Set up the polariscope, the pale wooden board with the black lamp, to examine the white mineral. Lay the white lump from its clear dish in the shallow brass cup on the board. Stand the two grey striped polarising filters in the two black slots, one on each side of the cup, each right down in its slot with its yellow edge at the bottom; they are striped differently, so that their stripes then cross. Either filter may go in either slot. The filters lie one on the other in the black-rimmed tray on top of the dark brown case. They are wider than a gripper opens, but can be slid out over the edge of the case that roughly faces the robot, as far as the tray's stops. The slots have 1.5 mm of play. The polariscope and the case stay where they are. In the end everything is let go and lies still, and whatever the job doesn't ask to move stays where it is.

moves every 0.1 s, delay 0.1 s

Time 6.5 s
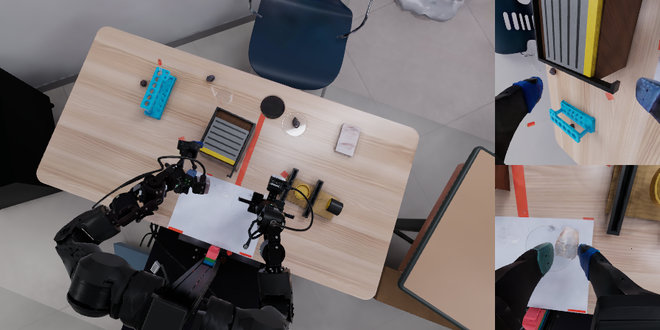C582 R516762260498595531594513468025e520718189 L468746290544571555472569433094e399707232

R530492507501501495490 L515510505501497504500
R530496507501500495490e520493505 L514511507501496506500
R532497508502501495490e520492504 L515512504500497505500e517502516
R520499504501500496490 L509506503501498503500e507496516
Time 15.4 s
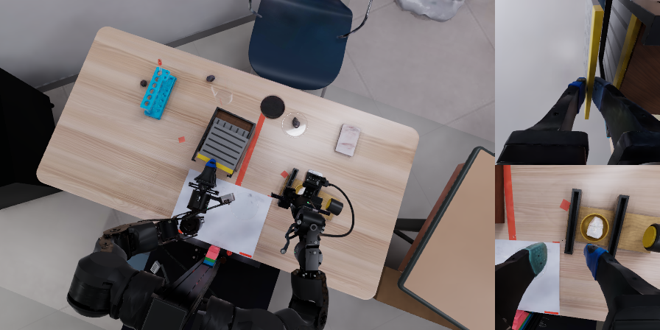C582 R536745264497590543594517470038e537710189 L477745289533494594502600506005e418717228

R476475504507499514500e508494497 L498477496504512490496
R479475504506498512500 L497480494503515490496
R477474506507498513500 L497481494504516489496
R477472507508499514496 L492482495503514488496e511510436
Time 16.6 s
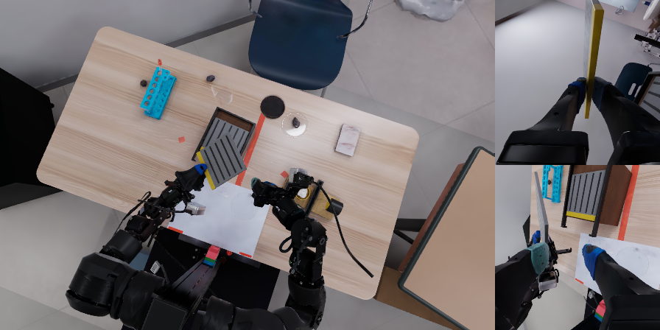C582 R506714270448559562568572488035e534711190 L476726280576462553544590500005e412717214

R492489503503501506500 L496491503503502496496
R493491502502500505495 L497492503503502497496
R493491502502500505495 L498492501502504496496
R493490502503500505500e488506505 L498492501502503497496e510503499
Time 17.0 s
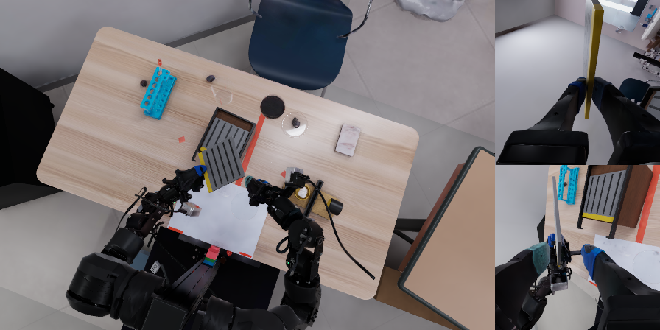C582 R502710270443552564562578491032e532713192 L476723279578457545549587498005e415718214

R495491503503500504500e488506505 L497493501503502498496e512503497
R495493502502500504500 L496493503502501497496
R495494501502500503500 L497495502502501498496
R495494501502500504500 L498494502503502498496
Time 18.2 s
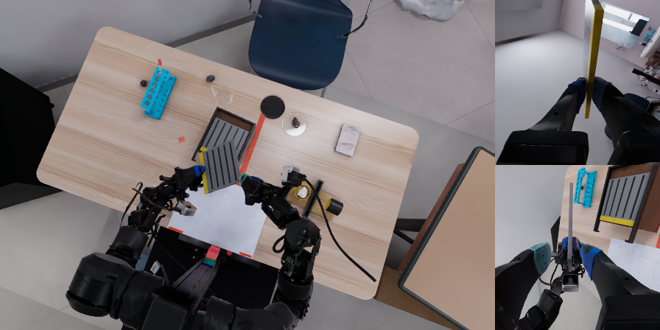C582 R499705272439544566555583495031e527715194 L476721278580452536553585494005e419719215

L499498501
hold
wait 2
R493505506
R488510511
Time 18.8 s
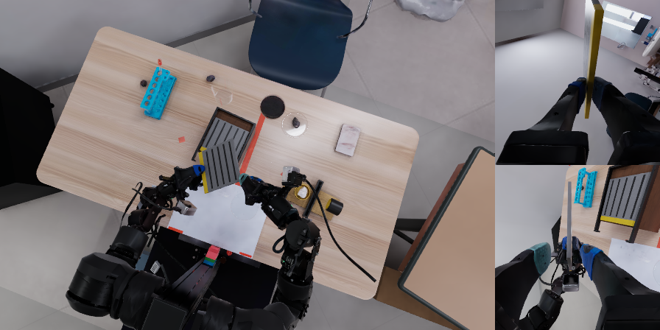C582 R498705272439543566554584495031e527715194 L476721278580452537553585495005e419719215

R485512511
R492507507
R494506505500499500492
R494506507500500499492
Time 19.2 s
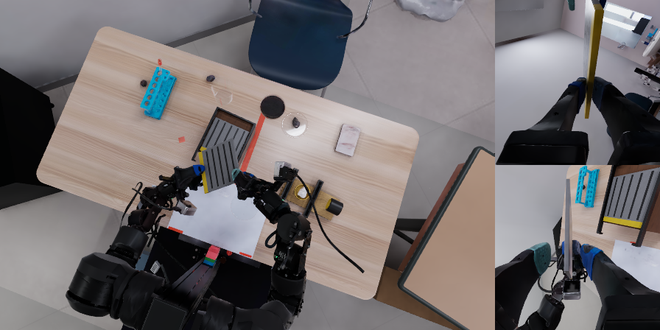C582 R494708275438543566553584495029e524716196 L476720278580452537553585495005e419719215

R493506506499499499495
R494504505e491502505
R496504506e491502504
R494504505
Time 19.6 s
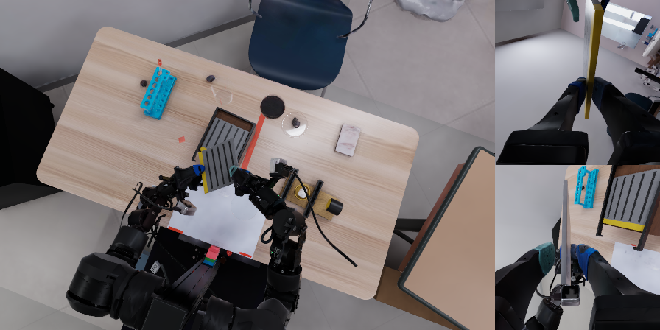C582 R492710277438543566554584495023e522716197 L476720278580452537553585495005e419719215

R496505505
R495504504
R498502503501500500478
R499501501501500500478
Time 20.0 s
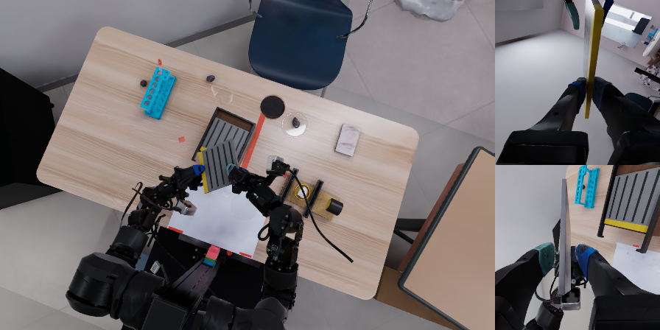C582 R490711279438543566553585494016e520717198 L476720278580452537553585495005e419719215

R500501500500500499491
hold
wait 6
L500500500500500500536
L500500500500500500536
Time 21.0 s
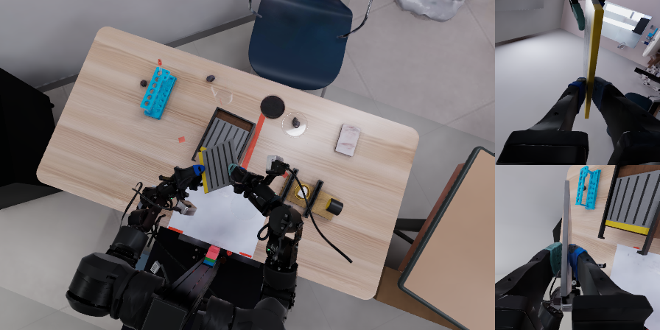C582 R490711279439543566554584495005e520717198 L475720278579452537553584495010e419719215

L500501500500500500525
R499498500 L500501500500500501506
R499498500
hold
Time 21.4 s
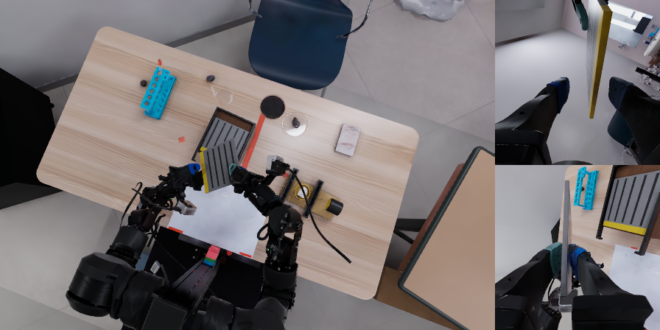C582 R490711279439544566554584495005e520717198 L475720279579451537554584496040e419719215

hold
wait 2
R510495502 L492506497500500500507
R520490504500500499496 L483511495500500500507
R531496502501504492496 L484514497497498504509
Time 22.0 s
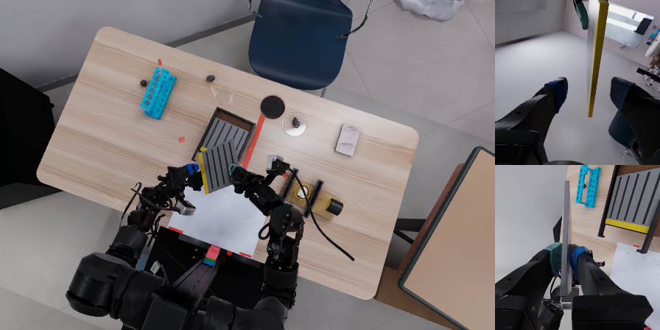C582 R491710279438543565553584495005e521716198 L474720278579450536554584497045e419719215

R534505496500506487496 L489513499495496508506
R534512490499507484496 L497511499493495511507
R534514487499508483496 L501509501491495513505
R521509491500505490496 L502503499495497508500
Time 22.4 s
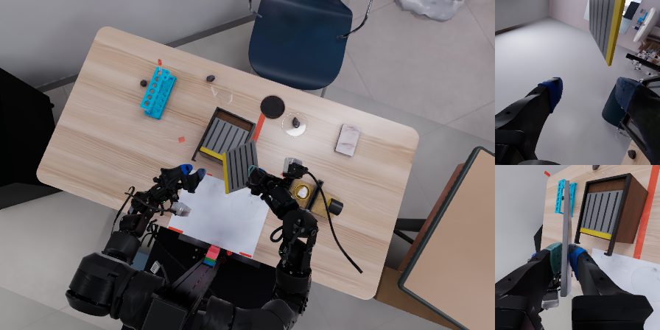C582 R505713277452554569567574490005e527714196 L470726279582464546544590493055e415718211

R521508492500505490496 L502503499495497508505e499498486
R529511490500506485496e515493481 L503507502492495512505e499497484
R522508493500505488496e513494485 L502503501495496507500
R521509492500504488496 L503502499495496508500
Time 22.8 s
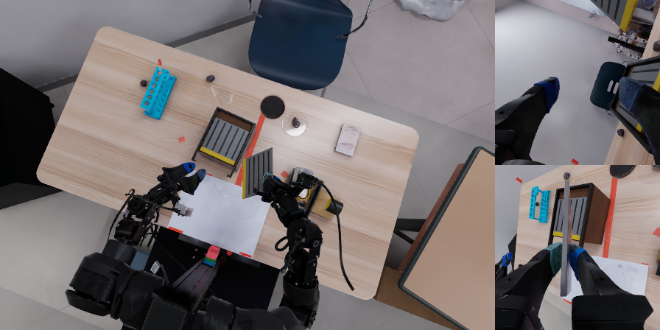C582 R515717274467561572577562483005e532713189 L471728280583480552531594487060e413716206

R526512489500505485496 L504507501491494512500
R521510491499504489496 L503502499495497507500
R521508492500504489496 L503502500495497507508
R528511490500506485496 L504508502491495512508
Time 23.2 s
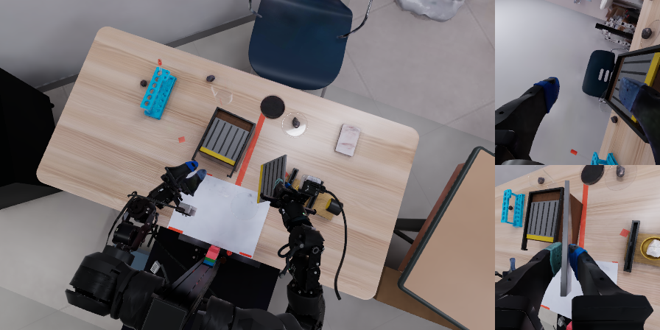C582 R523721270481566572584549477005e534711184 L472730281581496559519596480062e411715203

R521509492499505489496 L504503499495497508500
R520508492500504489496 L505502499495497508505
R529510490500506484496 L504508500491494512505
R521509490499504489496e496500488 L505502499495496507500
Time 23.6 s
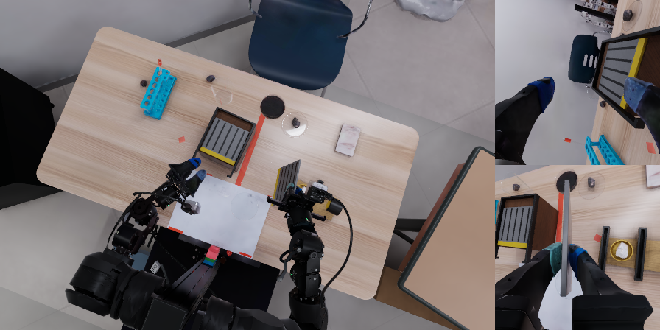C582 R533725267499569573589534470005e535709179 L472733282575516564505596471071e411715201

R520507491500503489496e494501489 L505502499495497507505
R528509490500505485496 L504507501492495512500
R519508492499504490496 L505501500495497507500
R519510492499504490496 L506500501495497507500e499502508
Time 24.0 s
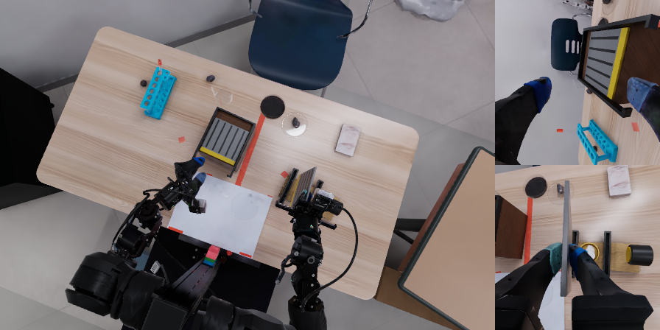C582 R542729263515568571591518464005e534709174 L473736282567533566493592461077e413715200

R526513491500505486496 L504505503492494512500e501504513
R524520490499505488496 L507504502492495513508
R518522492499503491496 L508504503492495513508
R509524495499501495496 L508503503492495513508
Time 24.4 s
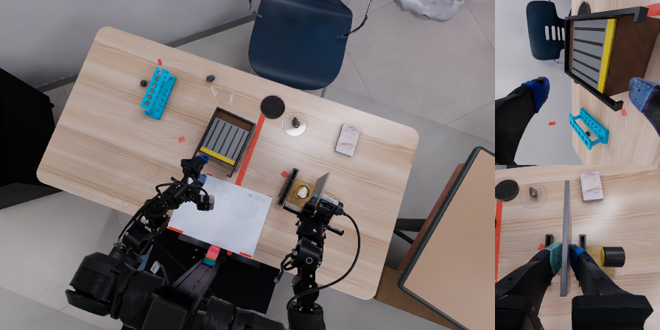C582 R551734260530565570590504457005e533708170 L474740283553552566481584449082e414716206

R504526497498500497496 L508502504492494513505e481497555
R501527499 L506505505494496514507
R501526500 L505508507495497515505
R500516500 L506515513495498510500e506494540
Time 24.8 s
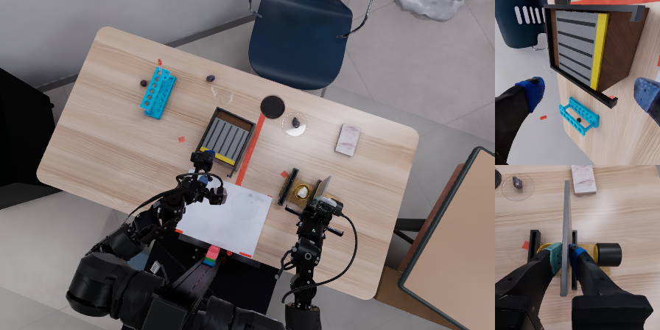C582 R554744259534565569590500456005e531709169 L476742284536569563473572437092e412716222

R499506500 L505518518498499507500e507494530
L501514515499499505500
R499499501 L502512511
L503511511
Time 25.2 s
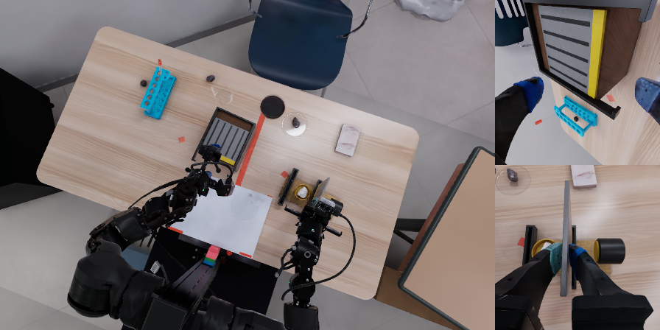C582 R554748259534565568590500456005e530710169 L477748289528574561468567433093e415715233

L502512509e498492516
L503509507e497491518
L500507508
L500506507
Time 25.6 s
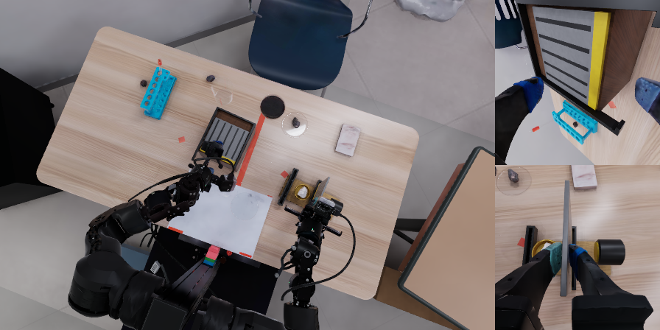C582 R554747259534565568590500456005e530710169 L479752293529574560468567433093e415713238

L501506505
L501505505e499494510
L502505505e499493512
L500503505
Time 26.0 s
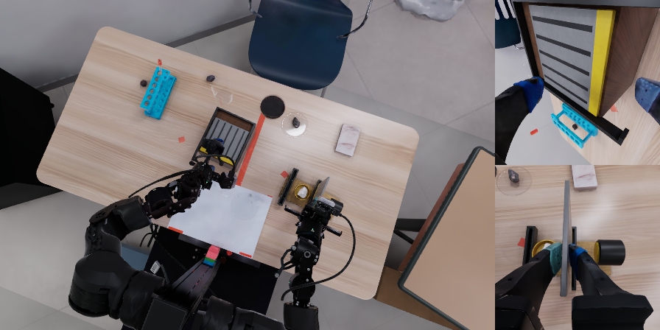C582 R554747259534565568590499456005e530710169 L479755294529574560468567433093e415712240

L499502502
hold
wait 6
R499503500
R499506500
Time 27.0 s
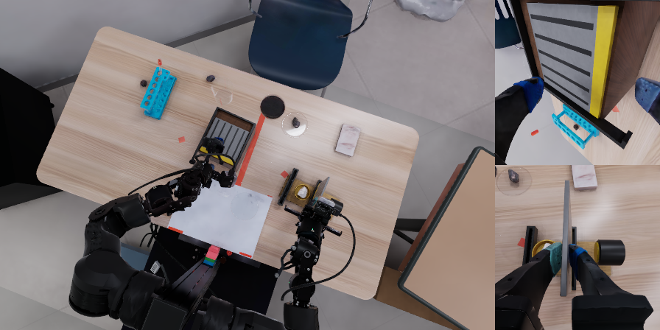C582 R554747259534565569590499456005e530710169 L479755295529574560467567433093e415711242

R498509500
R499507499
R499507499
R501508499
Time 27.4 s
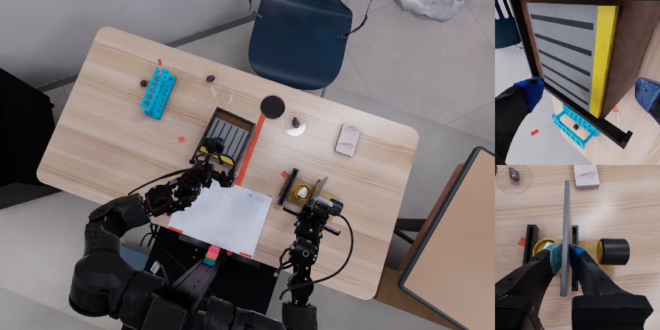C582 R553749260533564569590500457005e529710170 L479755295529574560467567433093e415711242

R500507499
R502505498
R504503498
R506504497
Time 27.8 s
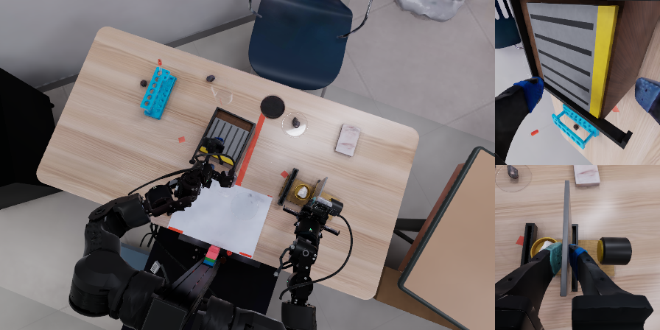C582 R553751260533564569590500457005e529710170 L479755295529574560467567433093e415711242

R507504497
R503504500
R499505501500502501496
R499505500
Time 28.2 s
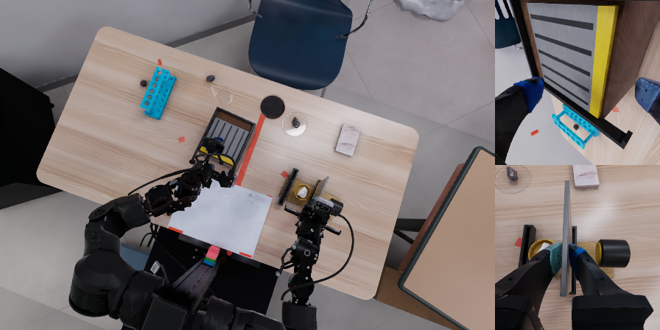C582 R554751260533563570590500457005e529711170 L479755295529574560467567433093e415711242

R499508498500501500496
R500510497501500499496
R499510496501500499496
R498511494501501500496
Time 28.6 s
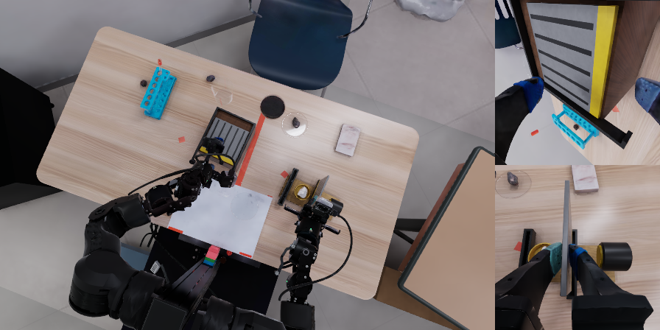C582 R554752261535560572590500456005e528711170 L479755295529574560467567433093e415711242

R497513493501501500496
R497514492500500500496
R498514492
R500500500500500500496
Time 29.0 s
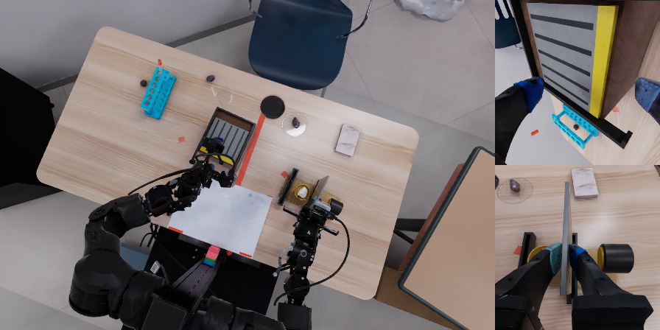C582 R554752261537554576590500457005e526711169 L479755295529574560467567433093e415711242

hold
hold
R500503498
R500503498
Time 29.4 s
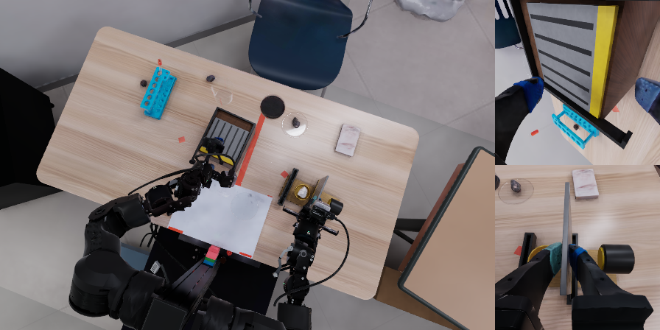C582 R554752261536554576590500457005e526711169 L479755295529574560467567433093e415711242

R500498499
R500493498
R499490497496501502496
R499489495493502503496
R501491498496501501496
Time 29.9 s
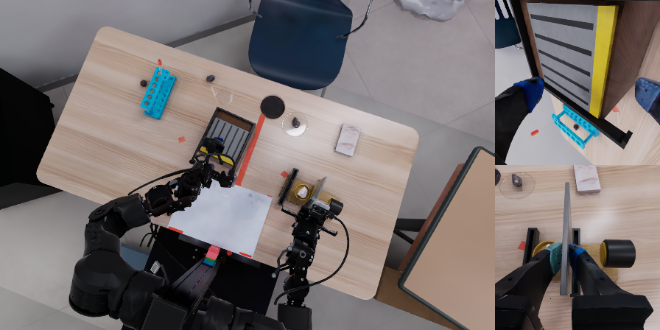C582 R552751260535560572590500456005e527711169 L479755295529574560467567433093e415711242

R503494501
R504496501
R503496502
R503496502
R503496502
R503497501
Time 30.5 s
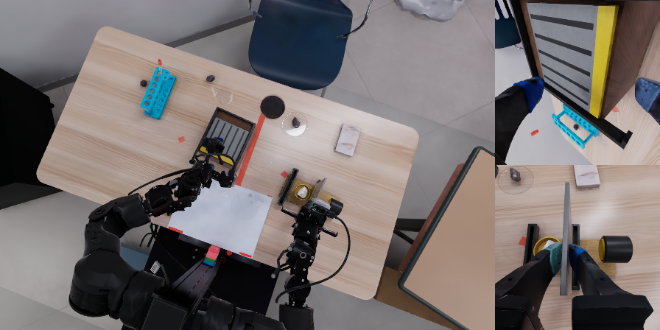C582 R552750259534562570590500456005e528711168 L479755295529574560467567433093e415711242

R502498501
R501498501
hold
hold
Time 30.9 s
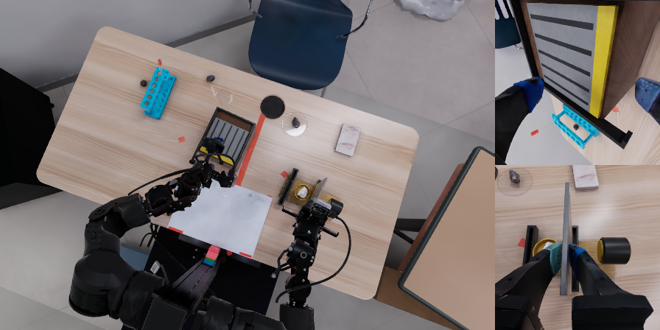C582 R552750259535562570590500456005e528710169 L479755295529574560467567433093e415711242

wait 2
R503500500501500499496
R506500500
R504504499
R501508499
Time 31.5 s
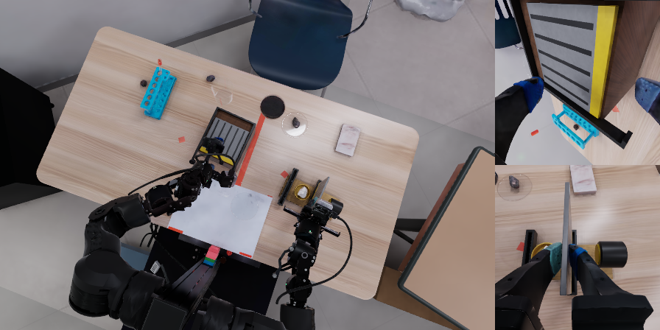C582 R554749259536560571589500455005e528710169 L479755295529574560467567433093e415711242

R499507499
R499506499
R500505498
R501505498
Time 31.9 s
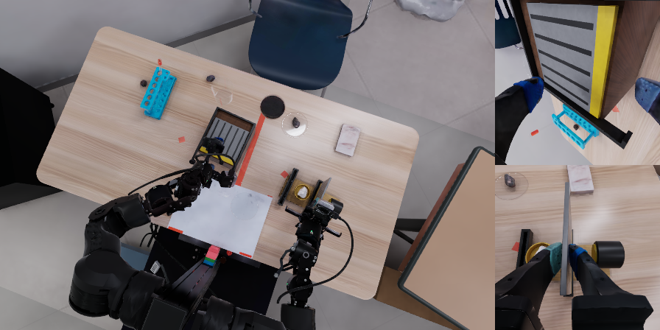C582 R555750259537560571589499455005e528710169 L479755295529574560467567433093e415711242

R502505498
R499506500500499501496
R496506503
R496505502
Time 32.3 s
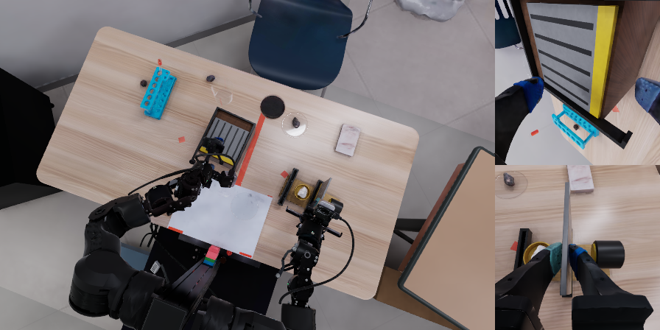C582 R556751259536560572589499455005e528710169 L479755295529574560467567433093e415711242

R495506501502499500496
R496508499503500499496
R494511496501499499496
R494513495501499500496
